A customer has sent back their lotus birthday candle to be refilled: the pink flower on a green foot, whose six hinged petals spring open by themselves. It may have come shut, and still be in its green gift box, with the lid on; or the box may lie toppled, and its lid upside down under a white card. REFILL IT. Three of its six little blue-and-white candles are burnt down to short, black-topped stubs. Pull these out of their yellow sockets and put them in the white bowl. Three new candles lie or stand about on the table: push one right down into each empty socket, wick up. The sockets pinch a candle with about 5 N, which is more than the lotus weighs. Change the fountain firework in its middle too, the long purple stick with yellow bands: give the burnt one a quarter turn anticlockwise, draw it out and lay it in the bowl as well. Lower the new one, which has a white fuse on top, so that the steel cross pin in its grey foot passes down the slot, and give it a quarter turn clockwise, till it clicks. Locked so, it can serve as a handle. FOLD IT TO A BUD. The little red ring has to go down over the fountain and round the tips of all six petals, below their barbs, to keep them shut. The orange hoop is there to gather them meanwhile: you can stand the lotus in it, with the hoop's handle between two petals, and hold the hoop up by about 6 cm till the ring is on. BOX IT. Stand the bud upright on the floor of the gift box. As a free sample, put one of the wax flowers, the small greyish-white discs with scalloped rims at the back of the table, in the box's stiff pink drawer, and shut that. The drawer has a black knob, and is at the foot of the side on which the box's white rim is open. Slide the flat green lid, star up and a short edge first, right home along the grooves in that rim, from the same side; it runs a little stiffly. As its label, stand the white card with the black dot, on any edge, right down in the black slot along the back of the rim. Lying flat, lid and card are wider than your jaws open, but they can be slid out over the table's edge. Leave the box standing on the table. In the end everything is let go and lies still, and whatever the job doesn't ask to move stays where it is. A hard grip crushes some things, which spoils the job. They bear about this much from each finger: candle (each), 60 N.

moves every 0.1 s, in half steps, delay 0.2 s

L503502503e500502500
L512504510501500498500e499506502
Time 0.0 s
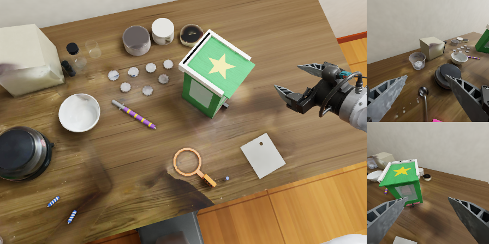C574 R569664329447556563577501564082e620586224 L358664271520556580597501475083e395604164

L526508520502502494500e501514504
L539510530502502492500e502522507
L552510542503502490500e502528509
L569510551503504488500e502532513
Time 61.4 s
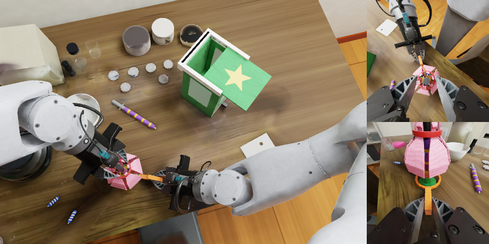C574 R487709271424563518522499597013e590616280 L470680274538589476447499415042e403572248

R500478500 L499488504506520508509
R500478500 L501494502501506502500
R500478500 Le495506496
R500478500 Le493506496
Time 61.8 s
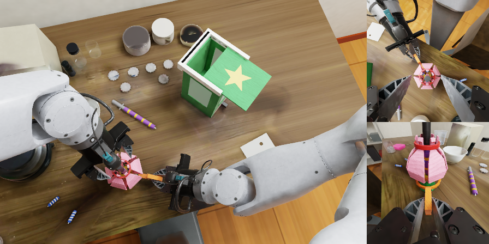C574 R487705271424563518523499597013e592614280 L469677275528593474432500426063e407568250

R499478498
R499482498
R500486500
R499490502
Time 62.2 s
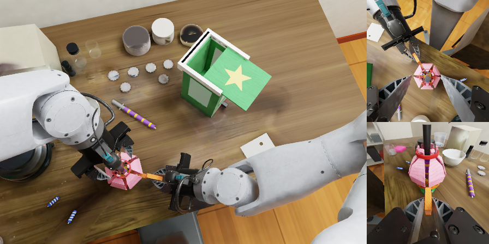C574 R487702271425563518522499597013e594612279 L469677275527593474432500427063e407569250

R498488499
R498486499
R496484499
R496486499
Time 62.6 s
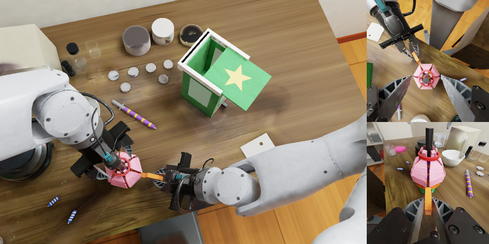C574 R488700271425564518523499597013e595611279 L469677275527593474432500427063e407569250

R496488499
R496492499
R496494499
R496494499
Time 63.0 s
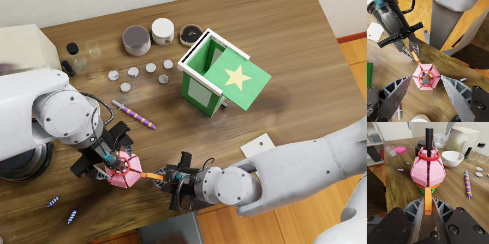C574 R488699271425564518523499597013e595610279 L469677275527593474432500427063e407569250

R496494499
R496494499
R496494499
R498494499
R498496499
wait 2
